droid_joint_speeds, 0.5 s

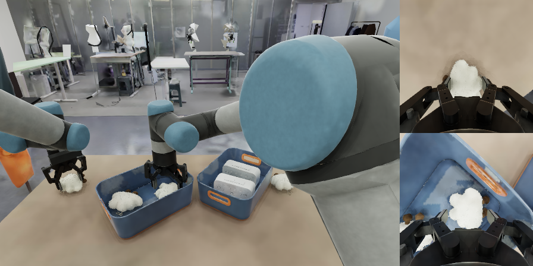R joints -148 -49 76 -117 -90 43, 541 92 57, 0 0 -100, -18 -98 0, 79. L joints -188 -63 106 -132 -90 127, 593 460 37, -1 0 -100, -70 71 1, 59. Camera -64 -27 554, 90 1 -43, 1 -100 0

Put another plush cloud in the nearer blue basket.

[-0.09, -0.21, -0.04, 0.26, 0.00, 0.08, 0.00, -0.03, -0.28, -0.22, 0.50, 0.00, -0.05, 0.42]
